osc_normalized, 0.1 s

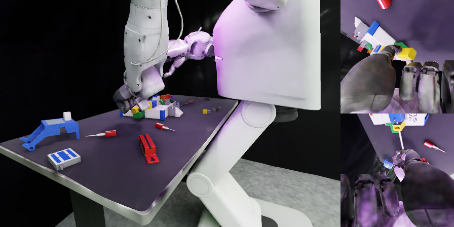R 392 108 224, 53 23 -81, -56 -62 -55, 53, tips -44 -63 202, -42 -126 201, -18 -75 99, 1 -78 90, 19 -87 80. L 421 239 74, 15 -51 -85, 97 25 2, 17, tips -41 83 194, -40 110 196, -17 75 101, 3 76 93, 21 82 84. Camera -30 775 243, 47 -85 -26, -88 -48 0

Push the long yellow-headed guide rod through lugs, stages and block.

[0.000, 0.000, 0.000, 0.000, 0.000, 0.000, -0.18, 0.000, 0.000, 0.000, 0.000, 0.000, 0.000, 0.000, 0.000, 0.000, 0.000, 0.000, 0.000, 0.000, 0.000, 0.000, 0.003, -0.012, -0.002, 0.000, 0.000, 0.000, 0.99, 0.000, 0.000, 0.000, 0.000, 0.000, 0.000, 0.000, 0.000, 0.000, 0.000, 0.000, 0.000, 0.000, 0.000, 0.000]
